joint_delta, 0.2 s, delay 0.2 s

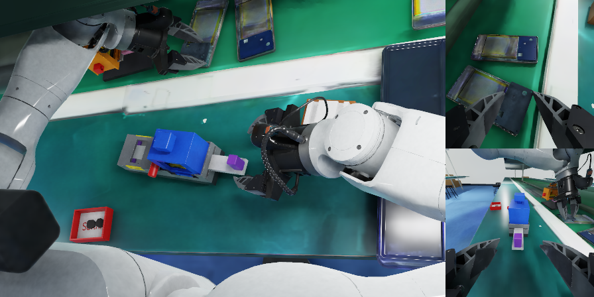R joints -44 -32 2 -113 44 -1 19, 293 38 84, 10 91 -41, 99 -11 1, 78. L joints 38 -51 -38 -58 -3 19 -67, 543 219 29, 19 -44 -88, -95 -31 -5, 50. Camera 19 -339 817, 32 48 -82, 17 -88 -45

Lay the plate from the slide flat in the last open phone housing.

R500500500500500500500501 L481495522523495498500460
